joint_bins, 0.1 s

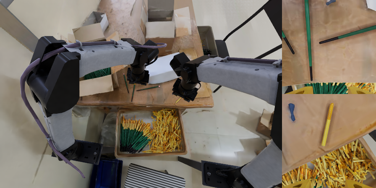R joints 33 115 73 -47 4 58, 308 -125 101, 6 -4 -100, -42 -91 1, 26. L joints -34 124 90 -55 -6 -35, 351 95 116, 9 8 -99, 2 -100 -8, 26. Camera 54 -3 653, 40 13 -91, 15 -99 -8

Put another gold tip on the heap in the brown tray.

127 134 128 133 129 134 72 131 128 119 137 131 131 73
